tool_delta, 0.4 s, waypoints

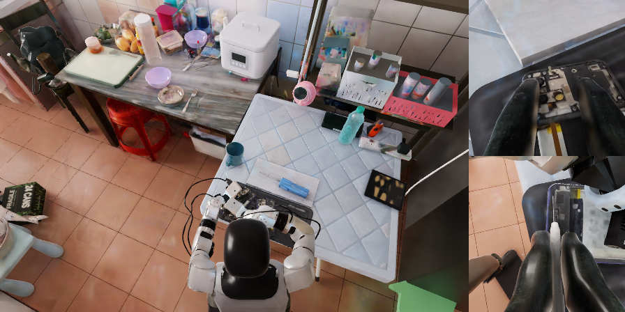R -31 1099 434, -49 77 40, 59 -3 80, 7. L 21 1121 557, 74 41 54, 59 0 -81, 27. Camera 1158, -2 83 55, 100 2 0

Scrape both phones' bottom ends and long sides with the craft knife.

R484497487501500500493 L491500499500497498499
